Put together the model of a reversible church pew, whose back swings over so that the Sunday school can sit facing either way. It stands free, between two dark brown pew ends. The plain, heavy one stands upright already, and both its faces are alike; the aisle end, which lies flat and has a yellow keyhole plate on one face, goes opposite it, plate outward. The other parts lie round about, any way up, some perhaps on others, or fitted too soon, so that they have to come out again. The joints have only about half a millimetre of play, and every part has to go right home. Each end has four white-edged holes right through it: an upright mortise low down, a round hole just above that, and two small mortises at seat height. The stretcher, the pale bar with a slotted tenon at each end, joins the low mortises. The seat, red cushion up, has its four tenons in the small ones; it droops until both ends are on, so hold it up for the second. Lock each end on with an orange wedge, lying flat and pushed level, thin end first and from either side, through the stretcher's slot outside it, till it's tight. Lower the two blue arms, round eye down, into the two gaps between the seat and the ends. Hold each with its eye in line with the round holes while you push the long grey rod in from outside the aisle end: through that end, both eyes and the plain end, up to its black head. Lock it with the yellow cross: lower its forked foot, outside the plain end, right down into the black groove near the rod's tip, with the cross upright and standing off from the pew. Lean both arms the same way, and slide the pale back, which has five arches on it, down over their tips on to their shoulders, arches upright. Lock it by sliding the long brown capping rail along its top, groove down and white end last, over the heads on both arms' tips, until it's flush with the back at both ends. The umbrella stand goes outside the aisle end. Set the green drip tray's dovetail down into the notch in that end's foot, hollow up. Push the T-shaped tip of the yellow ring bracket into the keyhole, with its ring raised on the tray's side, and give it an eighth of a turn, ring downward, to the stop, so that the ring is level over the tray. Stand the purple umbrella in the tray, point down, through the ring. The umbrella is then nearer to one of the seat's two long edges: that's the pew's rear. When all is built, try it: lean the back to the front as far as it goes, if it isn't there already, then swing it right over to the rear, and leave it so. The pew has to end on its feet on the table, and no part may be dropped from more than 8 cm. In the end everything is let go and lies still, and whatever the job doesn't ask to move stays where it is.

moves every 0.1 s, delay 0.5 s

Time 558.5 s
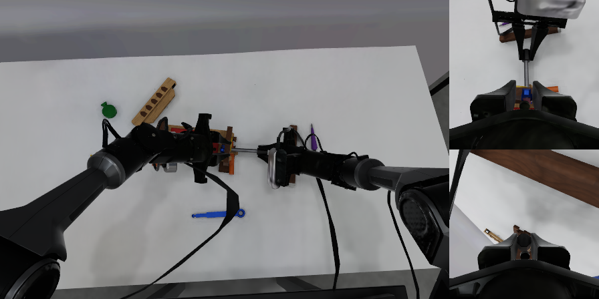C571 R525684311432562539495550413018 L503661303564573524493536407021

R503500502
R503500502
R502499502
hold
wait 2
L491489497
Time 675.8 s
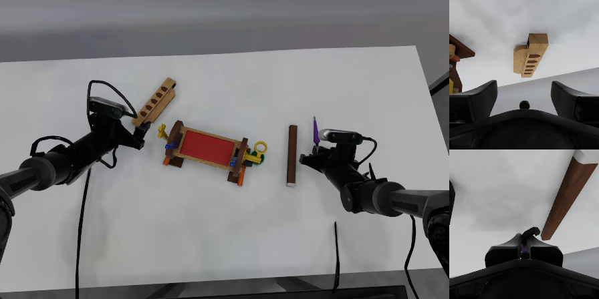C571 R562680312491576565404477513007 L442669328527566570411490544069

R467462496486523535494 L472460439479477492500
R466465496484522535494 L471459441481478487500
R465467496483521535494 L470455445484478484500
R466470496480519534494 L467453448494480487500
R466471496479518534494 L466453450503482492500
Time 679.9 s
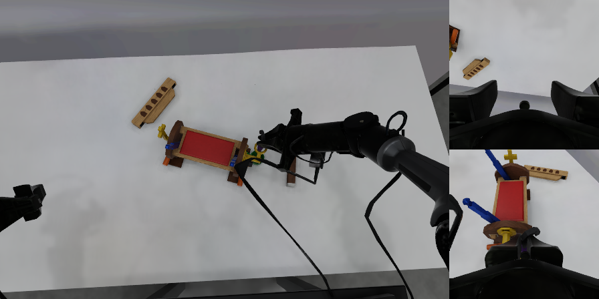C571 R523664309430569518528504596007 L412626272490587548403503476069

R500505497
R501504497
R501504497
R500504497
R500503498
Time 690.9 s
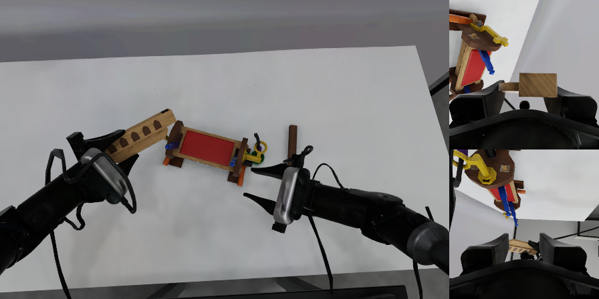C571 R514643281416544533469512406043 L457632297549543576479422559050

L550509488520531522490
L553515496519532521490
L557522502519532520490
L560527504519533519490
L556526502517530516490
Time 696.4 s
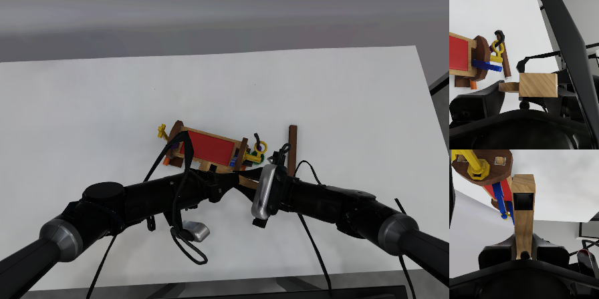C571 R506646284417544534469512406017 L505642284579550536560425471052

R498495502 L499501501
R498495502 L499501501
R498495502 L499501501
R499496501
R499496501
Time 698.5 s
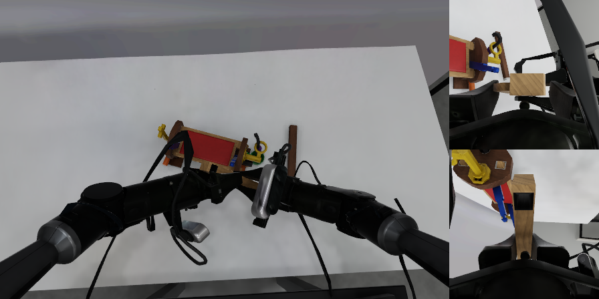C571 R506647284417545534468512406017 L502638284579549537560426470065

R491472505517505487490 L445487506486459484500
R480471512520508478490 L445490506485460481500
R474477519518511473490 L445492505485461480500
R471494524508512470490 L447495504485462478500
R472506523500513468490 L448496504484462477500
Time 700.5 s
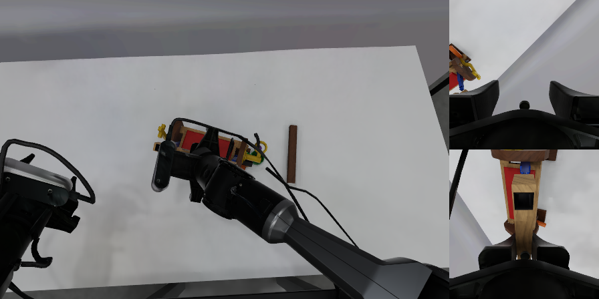C571 R486650297471584546475540412017 L427618282490564577424446535065

L486518477487469473500
L493514484491480482500
L497509492495489490500
L498504500498496496500
L498502502
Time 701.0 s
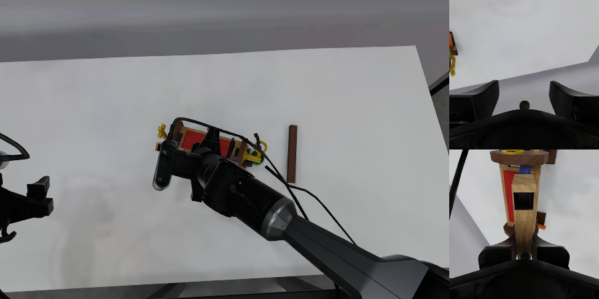C571 R487651298472585545475539411017 L414622277485580558401484498065

L498502502
L497502502
L498502501
hold
hold
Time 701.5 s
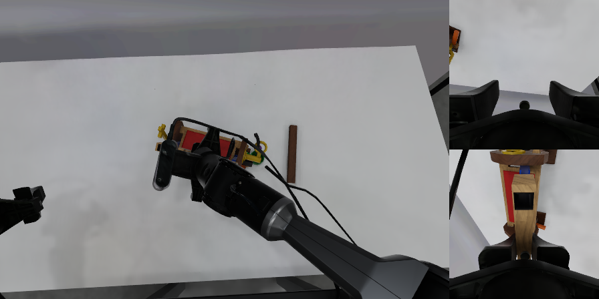C571 R487651298472585545475539411017 L413626271490587549403502477065

hold
R501503502
R501505504
R501505504
R501506504
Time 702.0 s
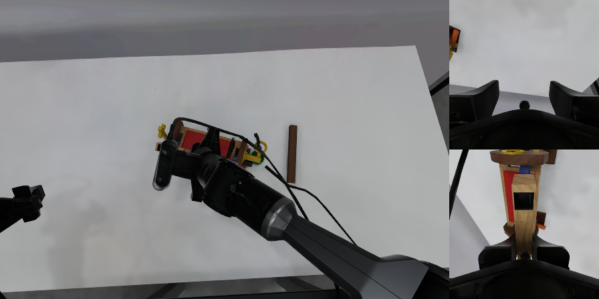C571 R487651298472585545475539411017 L412626272490587548403503476065

R500506504
R500505504
R501506503
R501508504
R501507503
R501505502
R501503501
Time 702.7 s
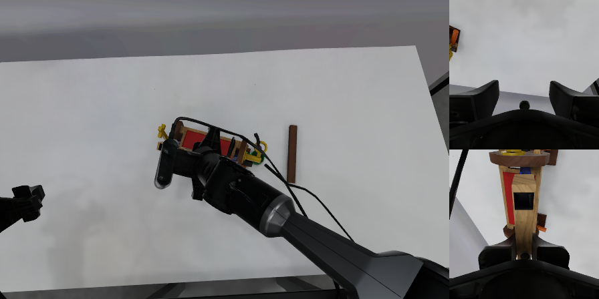C571 R487653299473585545475539411017 L412626272490587548403503476065

R501501501
hold
hold
hold
hold
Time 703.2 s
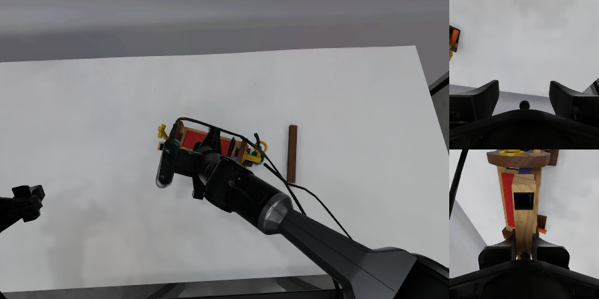C571 R487655299472585545475539411017 L412626272490587548403503476065

hold
hold
R501503502498501500490
R502507504496501499490
R502510505496501499490
R502511505
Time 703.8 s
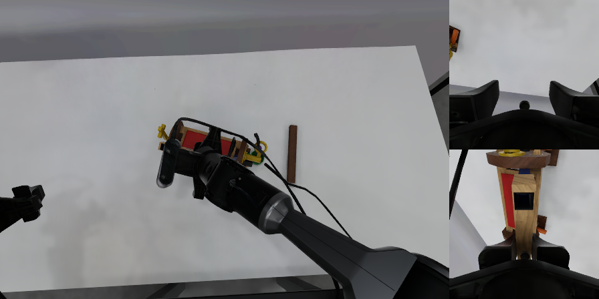C571 R487656299472585545475539411017 L412626272490587548403503476065

R501510504
R500508504
R501507504
R501508504
R501509504500500501490
R500509504
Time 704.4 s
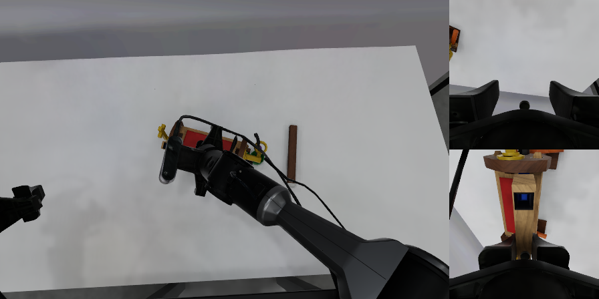C571 R488659301473587542475536410017 L412626272490587548403503476065

R500507502
R500504501
R501503500
R501503500
R501503500
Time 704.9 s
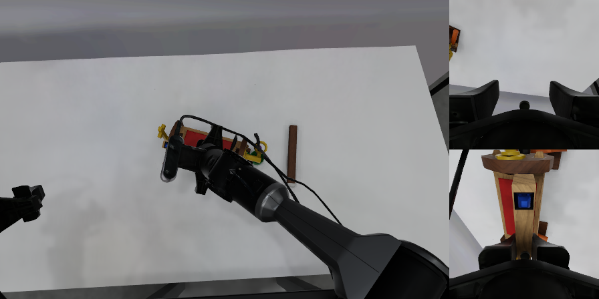C571 R488662302473586542475536410017 L412626272490587548403503476065

R501503500
R501503500
R501503500
R501503500
R501502500
R501502500
R501502500
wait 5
R500501500500500500514
R500501500500500500514
R500501499500500500510
R498495499
R496493499
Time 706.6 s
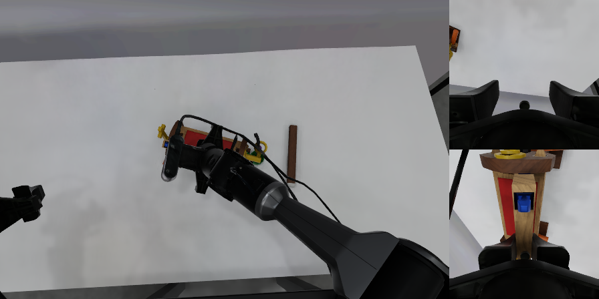C571 R488662303472586542475536410017 L412626272490587548403503476065

R496493499
R497493499
R497494499
R497495499
R498497500
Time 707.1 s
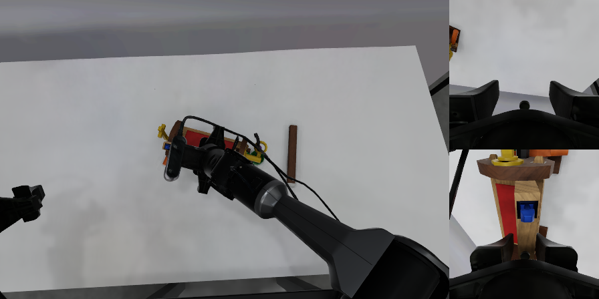C571 R489665303473587541475535410030 L412626272490587548403503476065

R499498500
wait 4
R504486493
R509472486
R522460483498510505500
R534456483495520510500
R549471486491531512500
R561486490488537512500
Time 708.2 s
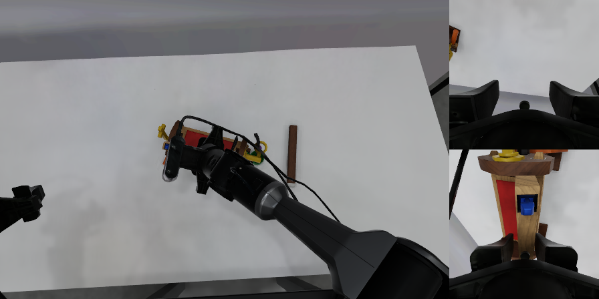C571 R488663303472586542475536410030 L412626272490587548403503476065

R568507494485541509507
R569520495483542507507
R567532497482542505508
R565540497482541503505
R562549497481541501500
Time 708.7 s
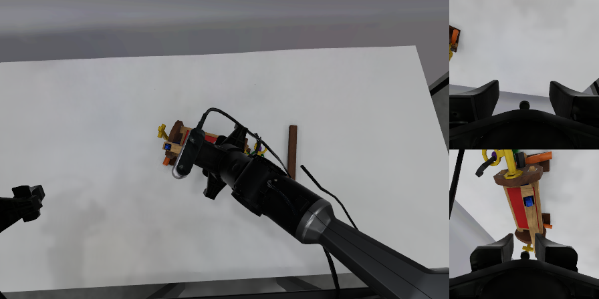C571 R498646297471584546452528417030 L412626272490587548403503476065

R559557497481541500500
R553567496480539498500
R549572496479537496500
R537567496482531496500
R527558497485525496500
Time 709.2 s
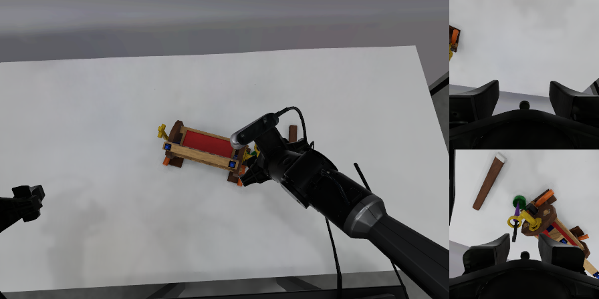C571 R525653298488591539411508454041 L412626272490587548403503476065

R515536497491515497500
R508519497494508498500
R505509496497503499500
R505506496497502499500
R505507495497501498500
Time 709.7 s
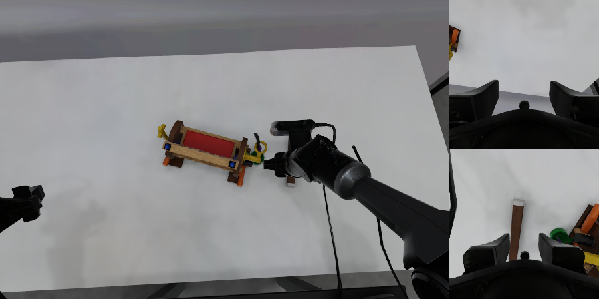C571 R544680299507598517400506505041 L412626272490587548403503476065

R506507495497501498500
R505506496497501499500
R504504497
R502502498
hold
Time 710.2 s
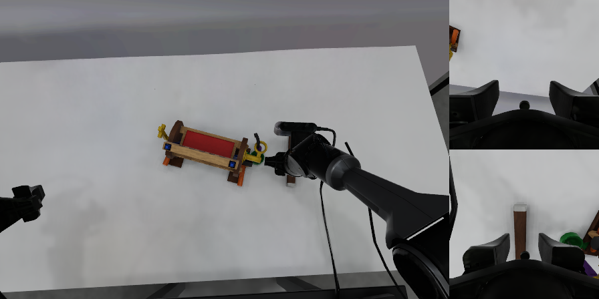C571 R545683299508599515401506510041 L412626272490587548403503476065

hold
hold
hold
R500507501
R501513502
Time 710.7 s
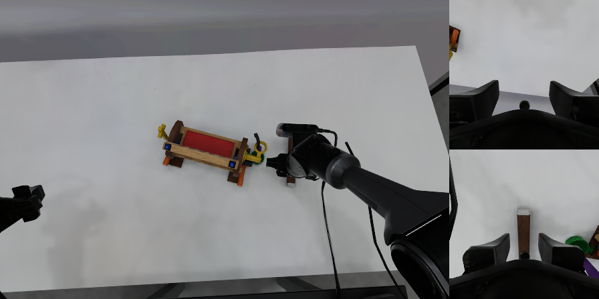C571 R546685298509599512401508512041 L412626272490587548403503476065

R501515502
R500513503
R500510504
R500509504
R501509505
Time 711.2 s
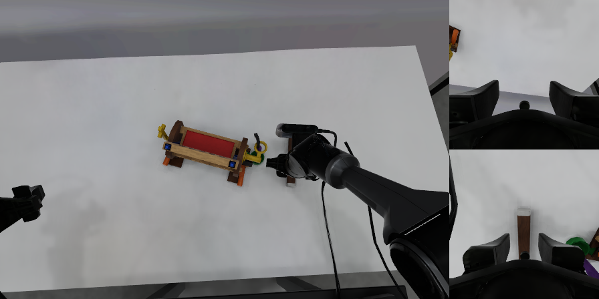C571 R547686297510599511401509511041 L412626272490587548403503476065

R501509504
R501508505
R501505505
R501502504
R500500505
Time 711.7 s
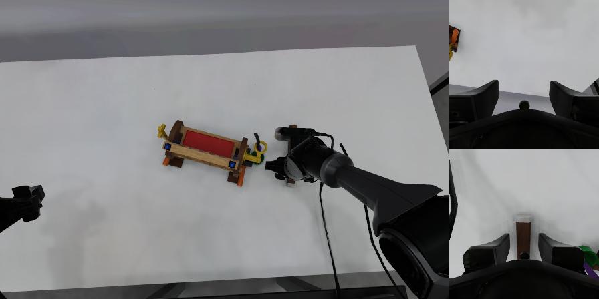C571 R547691297509599510401508511041 L412626272490587548403503476065

R500499504
R500500504502499500469
R500500504502499500469
R500500503502499500482
R501500502501500500489
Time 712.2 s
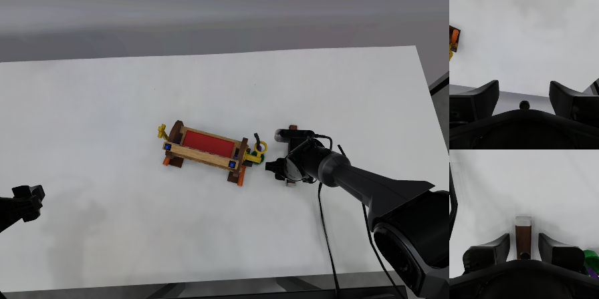C571 R547693297509599510401508511041 L412626272490587548403503476065

R501500501500500500489
R500500500500500500489
hold
hold
hold
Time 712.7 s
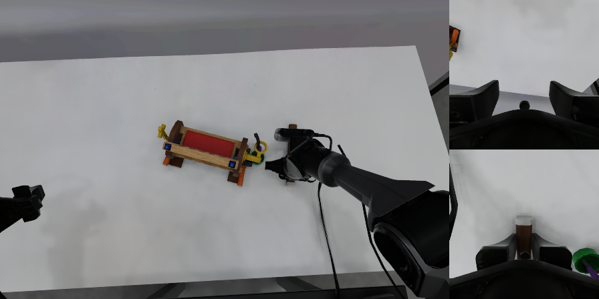C571 R547693298509599511401508511021 L412626272490587548403503476065

hold
R500488500501499500490
R501475500501498500490
R502460494503486498490
R504449487505474496490
R505448479505465494490
R505451476505461493490
R504455474506460492490
R503458473506460491490
R502461473507460490490
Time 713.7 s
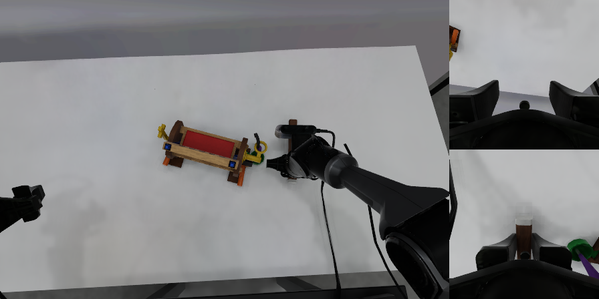C571 R547686299508598515400507504021 L412626272490587548403503476065

R501464475507460490490
R499468477508460489490
R497472479508460489490
R491479485507461488490
R486485491506461487490
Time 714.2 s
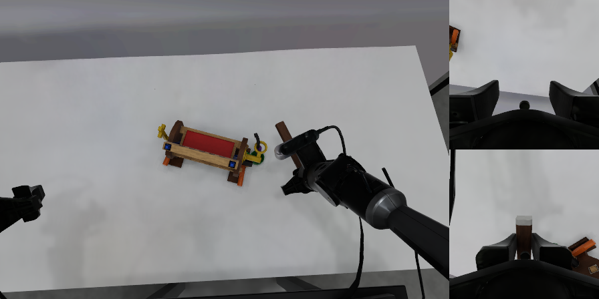C571 R550667290505596528412517455021 L412626272490587548403503476065

R480492499504471490490
R477496504502480493490
R482497504501490497490
R489499502500495499490
R496500499
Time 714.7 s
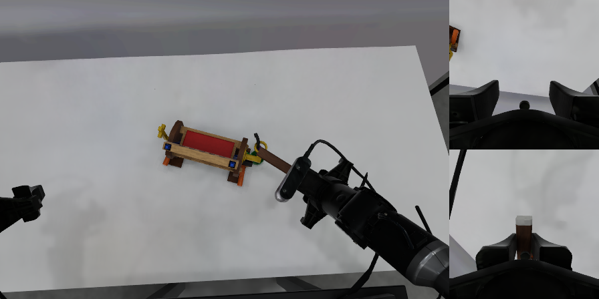C571 R548655282499592539457535417021 L412626272490587548403503476065

R498500499
R498500499
R498499499
hold
hold
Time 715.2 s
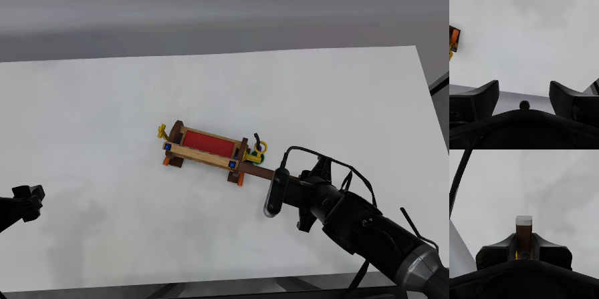C571 R542654283497591541474539412021 L412626272490587548403503476065

hold
hold
R497502500500501499490
R494503501499501498490
R494504502
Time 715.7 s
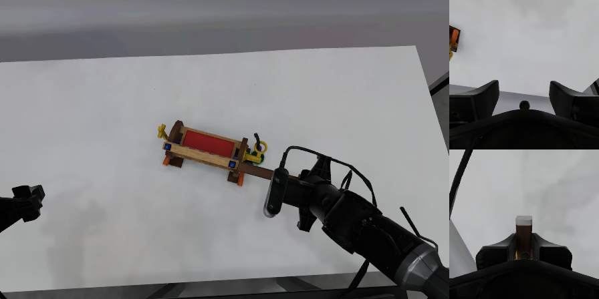C571 R542654283497591541475539411021 L412626272490587548403503476065

R496503504
R496502504
R495501505
R494500505
R494500504
